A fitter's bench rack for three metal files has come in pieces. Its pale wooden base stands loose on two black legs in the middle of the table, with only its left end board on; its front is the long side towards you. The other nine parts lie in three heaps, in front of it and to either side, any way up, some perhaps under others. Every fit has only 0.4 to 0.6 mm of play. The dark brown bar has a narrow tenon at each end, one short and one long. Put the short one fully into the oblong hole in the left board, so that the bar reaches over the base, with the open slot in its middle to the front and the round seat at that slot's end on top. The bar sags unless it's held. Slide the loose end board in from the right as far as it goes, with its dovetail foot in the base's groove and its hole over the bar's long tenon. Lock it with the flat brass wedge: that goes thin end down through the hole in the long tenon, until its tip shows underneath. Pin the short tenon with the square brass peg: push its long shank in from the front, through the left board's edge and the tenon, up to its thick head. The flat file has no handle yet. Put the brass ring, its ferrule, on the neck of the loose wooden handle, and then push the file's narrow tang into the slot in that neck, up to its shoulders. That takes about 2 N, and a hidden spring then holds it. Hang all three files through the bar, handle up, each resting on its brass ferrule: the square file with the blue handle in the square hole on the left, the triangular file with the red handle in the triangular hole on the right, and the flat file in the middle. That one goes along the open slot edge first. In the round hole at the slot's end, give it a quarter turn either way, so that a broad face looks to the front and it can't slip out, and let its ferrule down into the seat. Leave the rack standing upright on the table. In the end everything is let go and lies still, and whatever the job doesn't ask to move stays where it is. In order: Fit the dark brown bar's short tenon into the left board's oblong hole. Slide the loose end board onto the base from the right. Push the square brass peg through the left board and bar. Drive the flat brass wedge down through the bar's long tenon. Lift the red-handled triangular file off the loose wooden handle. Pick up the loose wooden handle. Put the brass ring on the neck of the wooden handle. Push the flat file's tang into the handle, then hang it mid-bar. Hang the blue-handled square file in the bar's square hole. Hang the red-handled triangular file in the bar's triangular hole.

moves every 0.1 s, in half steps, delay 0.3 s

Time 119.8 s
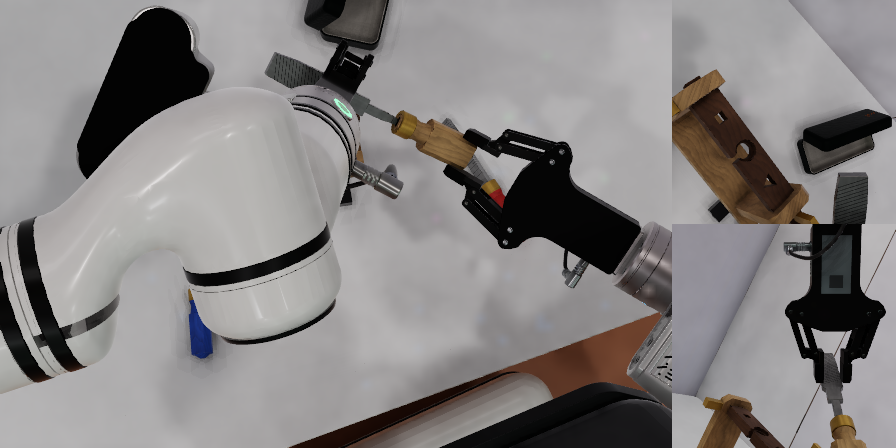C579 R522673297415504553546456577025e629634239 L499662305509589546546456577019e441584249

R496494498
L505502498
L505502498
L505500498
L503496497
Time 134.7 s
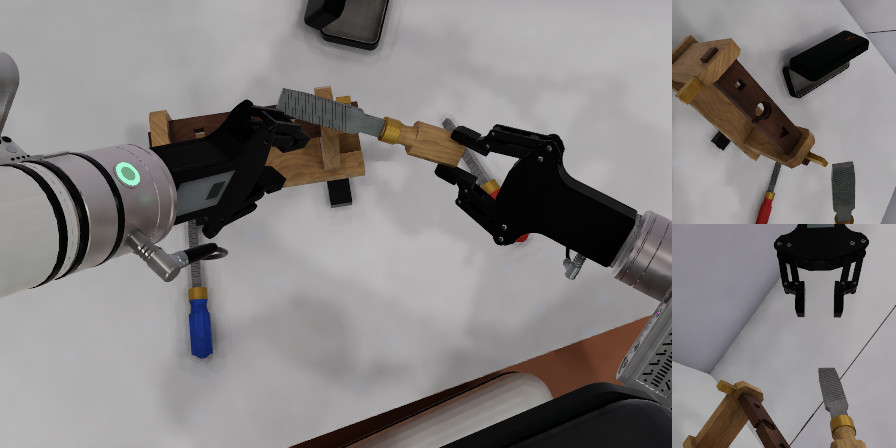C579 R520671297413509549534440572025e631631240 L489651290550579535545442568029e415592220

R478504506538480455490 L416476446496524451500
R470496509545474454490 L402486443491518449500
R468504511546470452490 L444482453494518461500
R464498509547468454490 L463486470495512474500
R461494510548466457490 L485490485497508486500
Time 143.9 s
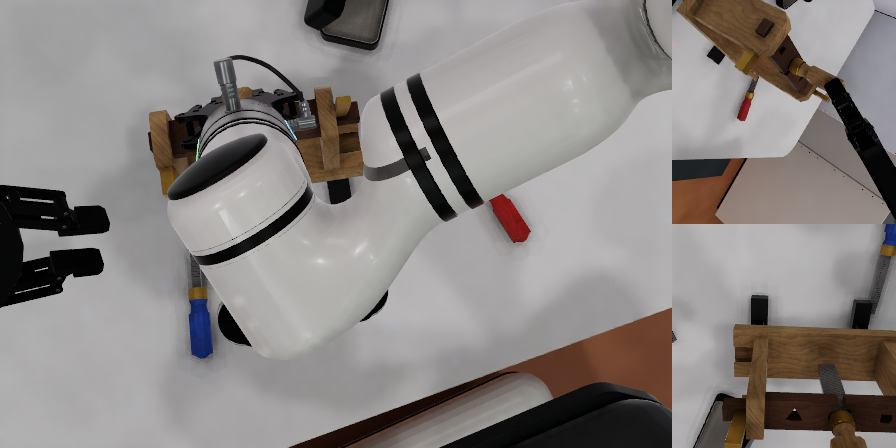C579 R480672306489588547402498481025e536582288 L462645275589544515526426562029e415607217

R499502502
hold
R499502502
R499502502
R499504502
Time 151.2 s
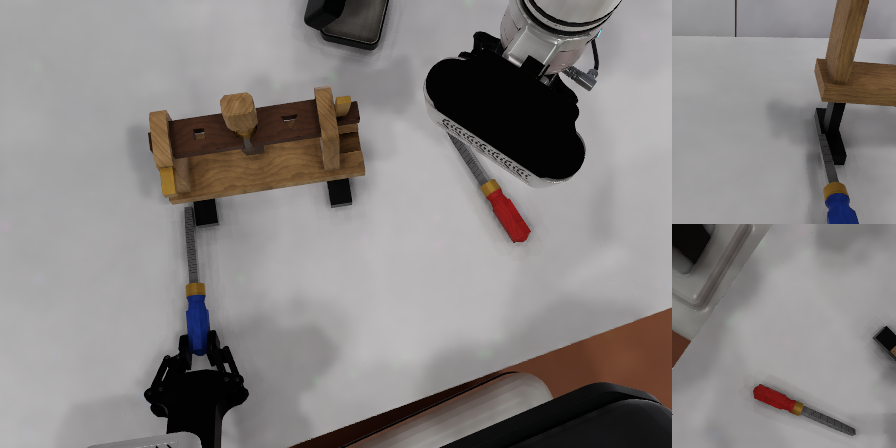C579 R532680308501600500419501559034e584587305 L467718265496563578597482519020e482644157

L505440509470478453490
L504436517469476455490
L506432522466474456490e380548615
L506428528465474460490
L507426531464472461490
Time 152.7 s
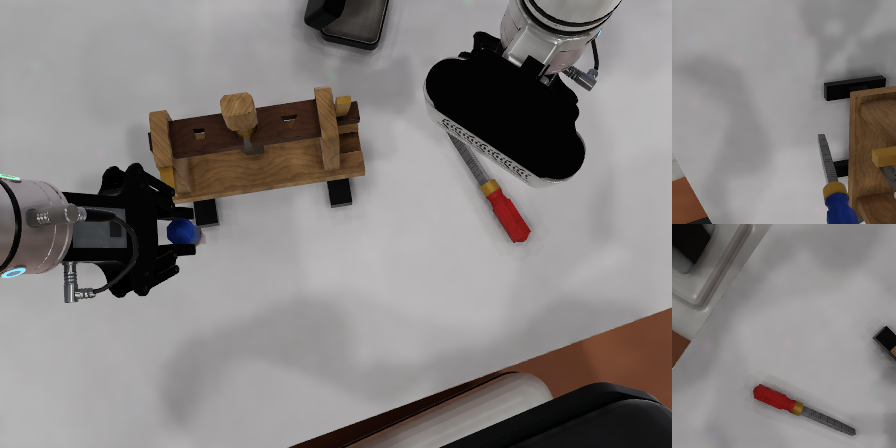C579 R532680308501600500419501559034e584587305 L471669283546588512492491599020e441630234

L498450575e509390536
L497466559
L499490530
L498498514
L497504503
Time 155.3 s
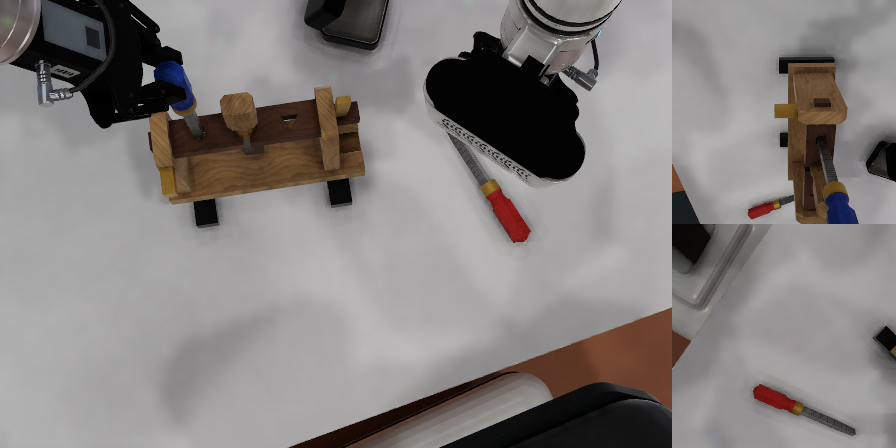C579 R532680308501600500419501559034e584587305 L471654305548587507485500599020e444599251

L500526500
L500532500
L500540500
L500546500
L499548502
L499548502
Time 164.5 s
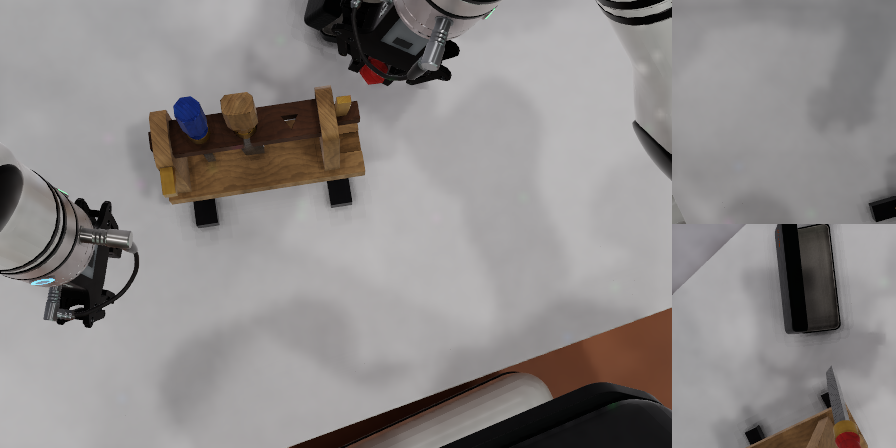C579 R502665313477597500588521458019e552623291 L454679274499600500511500599029e430618234

R456462480456534512490e504450517
R473486480463526506490e514472514
R484496487474518506490
R492504493486510503490
R496506498493506501490
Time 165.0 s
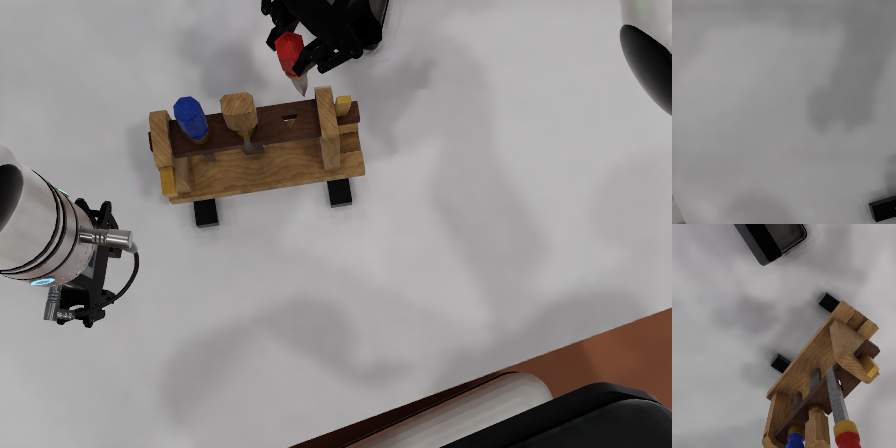C579 R489653308464589473566504425019e546607295 L454679274499600500511500599029e430618234

R496502500
hold
R496500498
R496500498
R496498500
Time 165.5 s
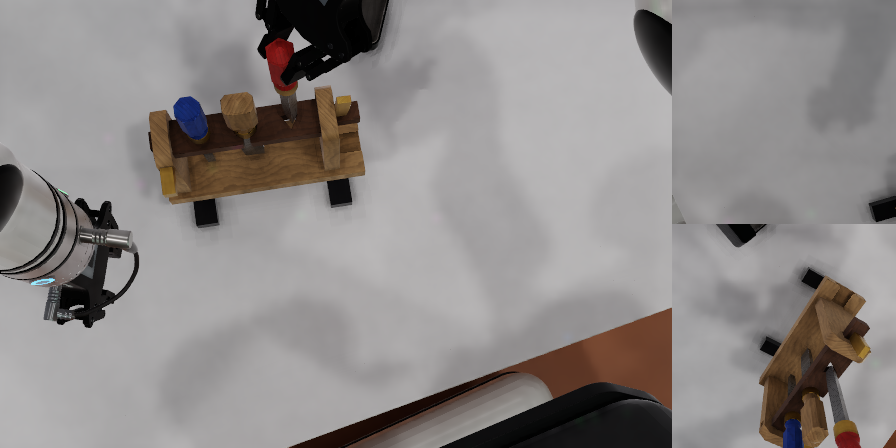C579 R489654307462587469563500422019e548606296 L454679274499600500511500599029e430618234

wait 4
R500502500
R500504500502498501490
R500504500
R501506498
R503508499
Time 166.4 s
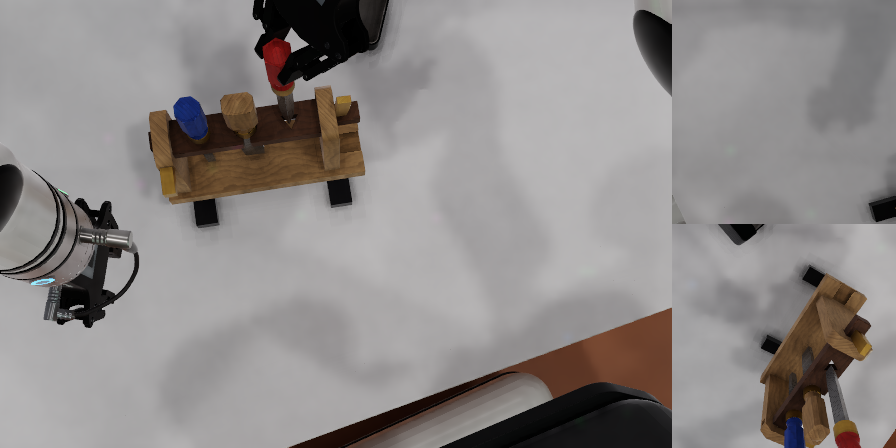C579 R488654307461587469562500422019e547606296 L454679274499600500511500599029e430618234

R503510499
R501512498
R500512500
R500510500e511502505
R500506500e510500506
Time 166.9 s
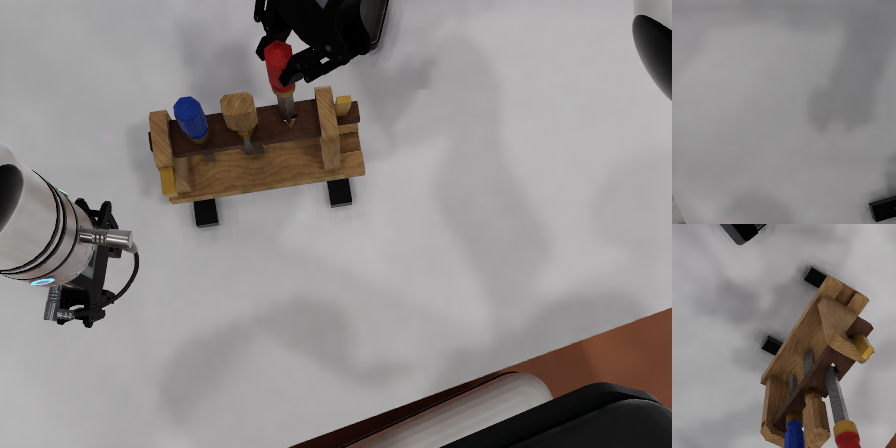C579 R488655307461587469563501422019e548607296 L454679274499600500511500599029e430618234

hold
hold
hold
hold
R502510501
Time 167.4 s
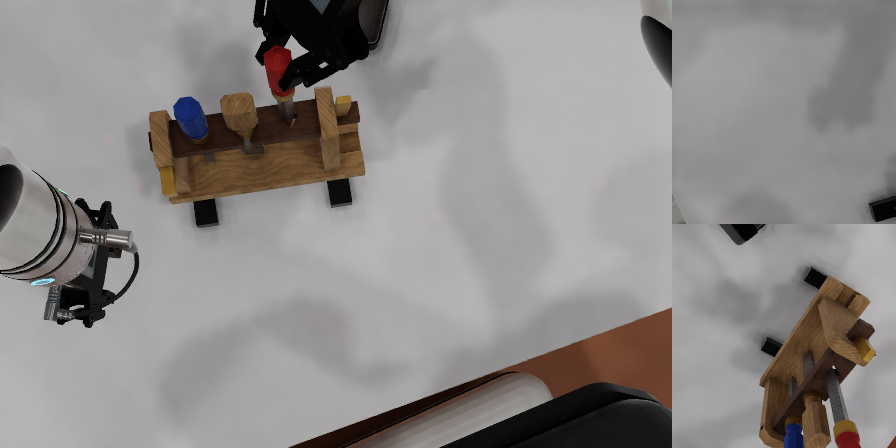C579 R488657307461587469563500422019e549608296 L454679274499600500511500599029e430618234

R502518501
R502528501
R502532501
R500542500
R500550500
R500552500
R499550502
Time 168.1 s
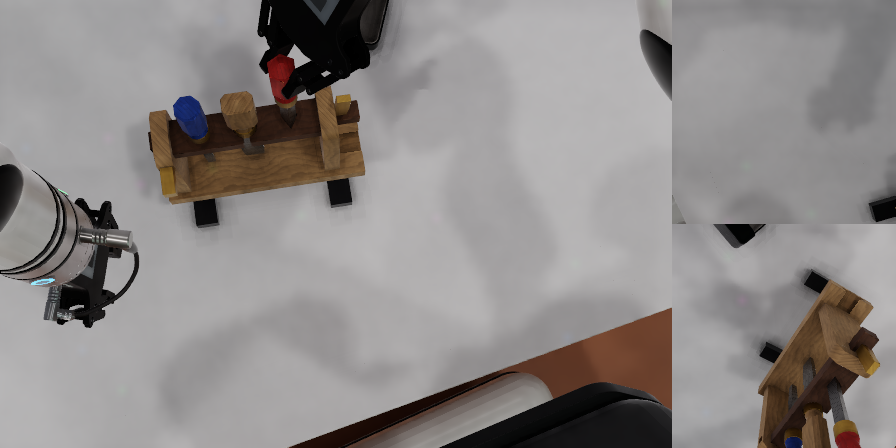C579 R488663307461587469563500422019e550613296 L454679274499600500511500599029e430618234

R500538500
R500528500
R500518500
R500512500
R499506502
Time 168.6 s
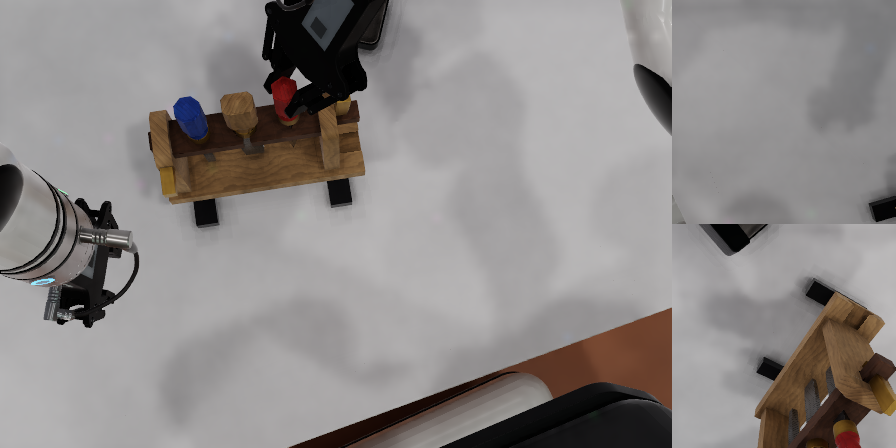C579 R488673307461587469563500422019e551618294 L454679274499600500511500599029e430618234

R499504502
hold
hold
hold
R500502500501500498514
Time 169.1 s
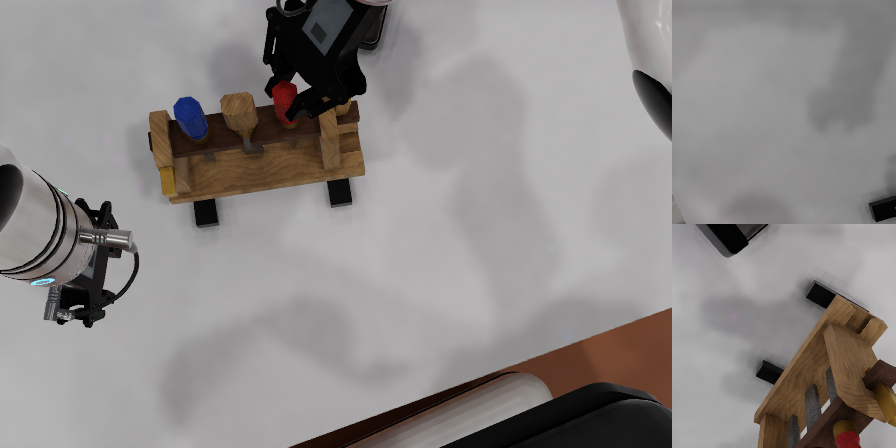C579 R488675307461587469563500422019e551619294 L454679274499600500511500599029e430618234

R500500500502500501510
R500500500500500500507
R504502495
R502496501
R503492503
R510478506
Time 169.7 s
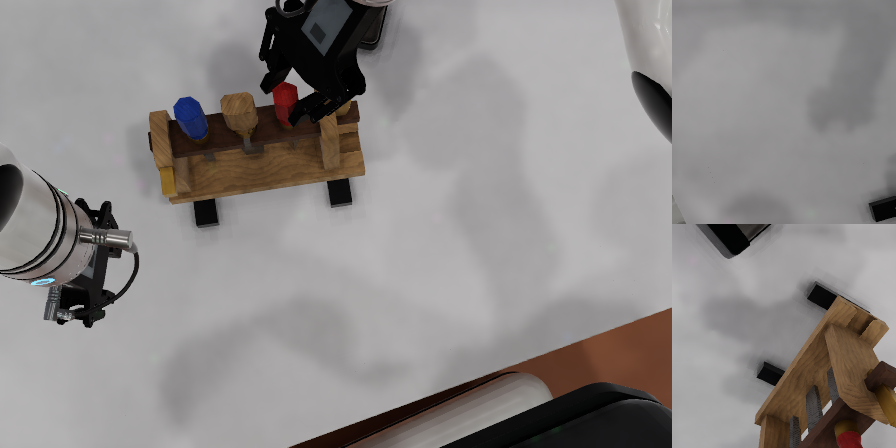C579 R488675307461587469563500422028e551619294 L454679274499600500511500599029e430618234

R515464511
R521452517
R525444519
R521452517
R515462515
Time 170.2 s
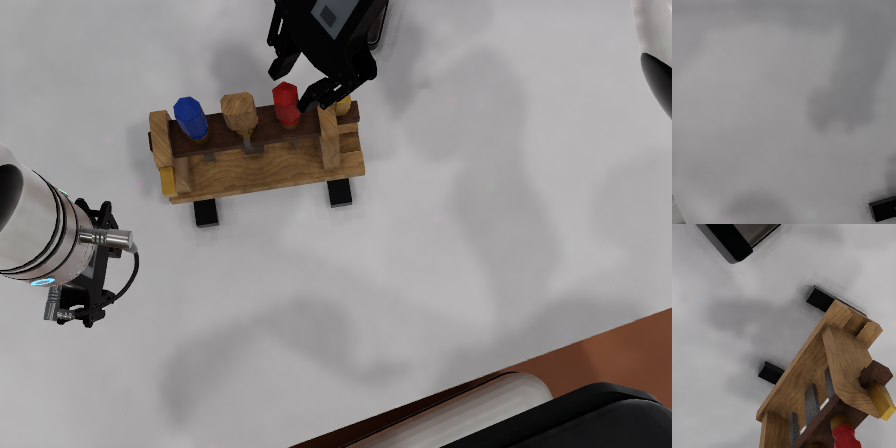C579 R491668309461587469563501422028e552615296 L454679274499600500511500599029e430618234

R509480506
R502492501
hold
hold
hold
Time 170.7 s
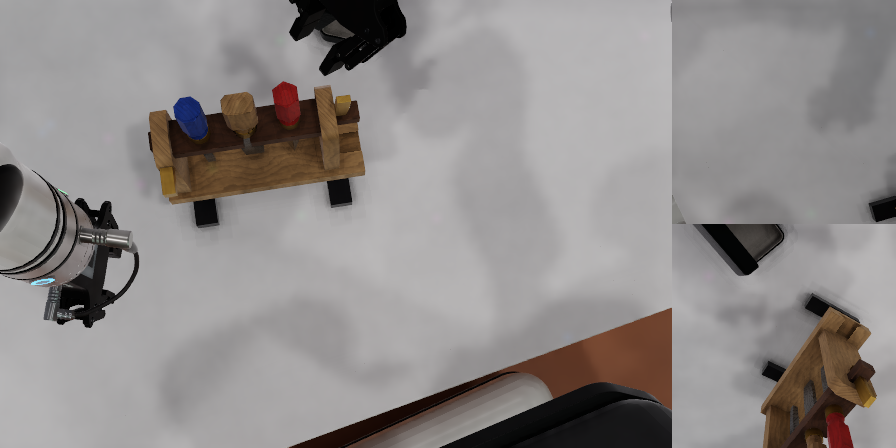C579 R495661312461587469563501422028e553609298 L454679274499600500511500599029e430618234

hold
hold
hold
hold
hold
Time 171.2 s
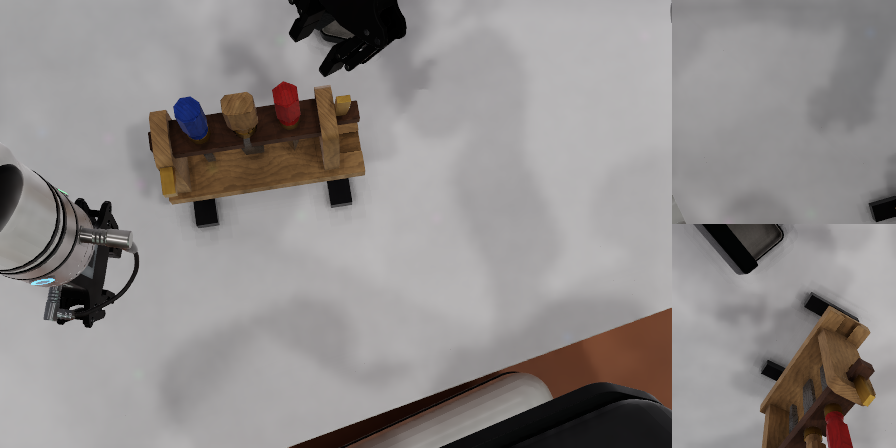C579 R495661312461587469563501422028e553609298 L454679274500600500511500599029e430618234

hold
hold
hold
hold
hold
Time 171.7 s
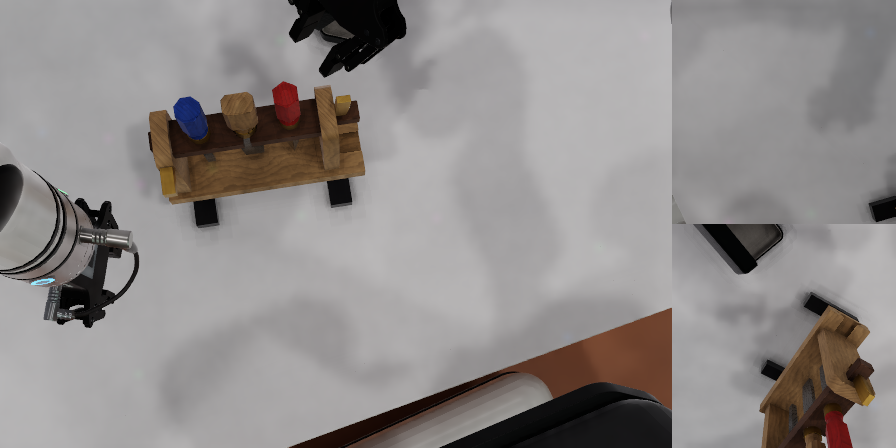C579 R495661312461587469563500422028e553609298 L454679274500600500511500599029e430618234

hold
hold
hold
hold
hold
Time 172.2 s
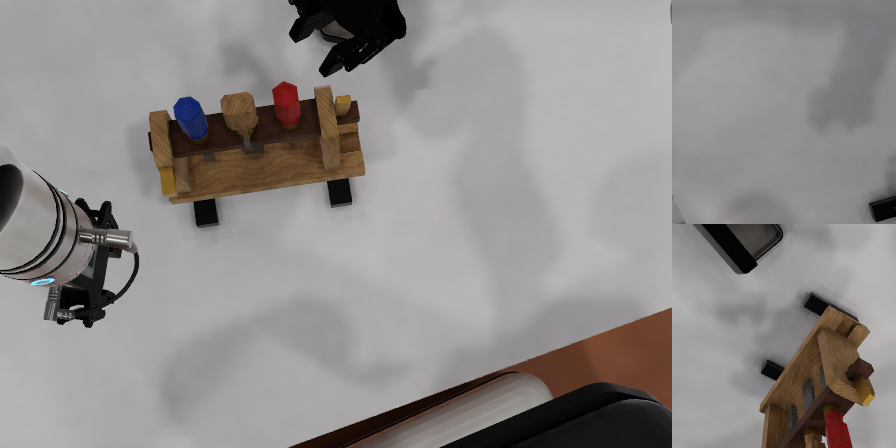C579 R495661312461587469563500422028e553609298 L454679274500600500511500599029e430618234

done
